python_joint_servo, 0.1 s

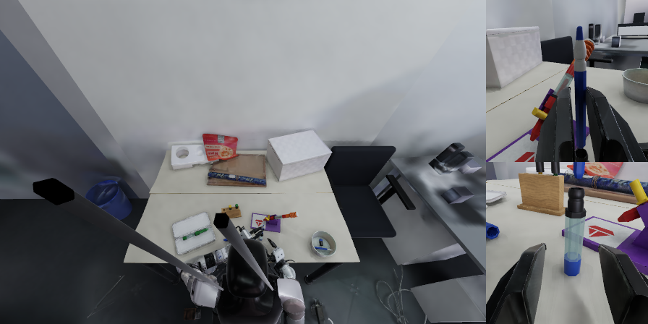R joints 13 -8 1 -1 12 -25 37, 233 -97 45, 83 55 0, 55 -83 1, 36. L joints -40 38 -63 -12 -36 -17 12, 262 -72 146, 54 -83 14, -84 -54 0, 7. Camera -77 16 1019, 66 0 -75, 1 -100 0
right.servo_j([0.222, -0.146, 0.015, -0.023, 0.201, -0.430, 0.645])
right.gripper.move(0.036)
left.servo_j([-0.694, 0.659, -1.103, -0.204, -0.636, -0.305, 0.209])
left.gripper.move(0.007)

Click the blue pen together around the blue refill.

right.servo_j([0.134, -0.195, 0.009, 0.051, 0.257, -0.408, 0.722])
left.servo_j([-0.681, 0.654, -1.109, -0.179, -0.619, -0.326, 0.204])
left.gripper.move(0.000)
